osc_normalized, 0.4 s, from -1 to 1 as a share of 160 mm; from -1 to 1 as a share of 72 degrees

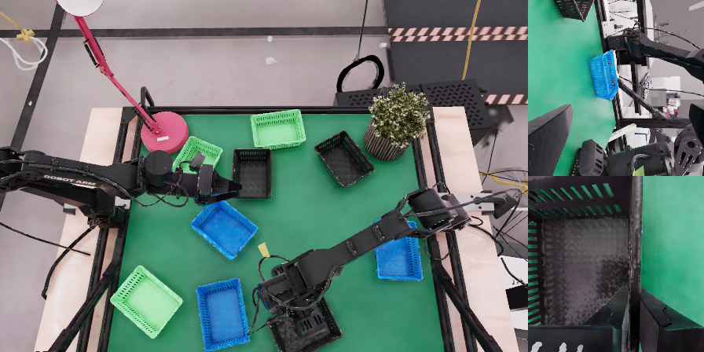R -238 -51 39, -31 12 -94, 87 43 -23, 3. L 12 93 209, -1 -97 -26, -14 -25 96, 79. Camera -310 -11 1049, 40 4 -92, 2 -100 -3

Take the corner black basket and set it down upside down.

[0.134, -0.004, 0.239, 0.019, 0.006, -0.133, 1.00, 0.006, -0.046, -0.009, 0.022, 0.079, 0.026, -1.00]
